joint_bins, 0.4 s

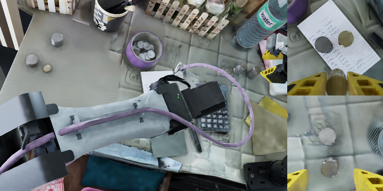R joints -14 96 61 -51 -27 -81, 308 -400 75, 17 43 -89, 93 -38 0, 53. L joints -73 119 94 -43 -16 -35, 185 -51 93, 37 -27 -89, -57 -82 1, 24. Camera 4 192 722, 30 -29 -91, -9 -96 27

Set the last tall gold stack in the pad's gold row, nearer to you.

128 128 128 128 128 128 147 116 152 163 114 124 119 0
